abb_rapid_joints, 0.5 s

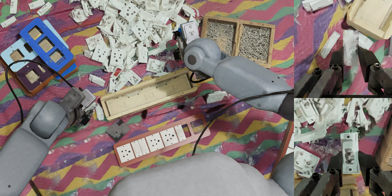R joints -41 56 -25 80 84 -34 44, 475 -203 70, 34 -1 -94, -1 -100 0, 23. L joints 44 -47 30 -89 -21 43 20, 371 141 71, 18 -29 -94, -85 -53 0, 20. Camera 100 25 1450, 18 -5 -98, -27 -96 0
T_ROB_R: MoveAbsJ [-40.6,56.2,-25.0,79.7,84.1,-34.4,43.7], vmax, fine, tool0;
T_ROB_R: g_MoveTo 23.3;
T_ROB_L: MoveAbsJ [43.7,-46.6,29.5,-88.8,-20.8,43.3,19.8], vmax, fine, tool0;
T_ROB_L: g_MoveTo 20.4;

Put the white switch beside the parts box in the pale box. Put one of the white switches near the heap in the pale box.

T_ROB_R: MoveAbsJ [-34.0,48.5,-38.5,82.3,76.0,-36.4,26.1], vmax, fine, tool0;
T_ROB_R: g_MoveTo 0.0;
T_ROB_L: MoveAbsJ [33.5,-51.4,41.1,-84.8,-10.7,38.1,31.8], vmax, fine, tool0;
T_ROB_L: g_MoveTo 0.0;
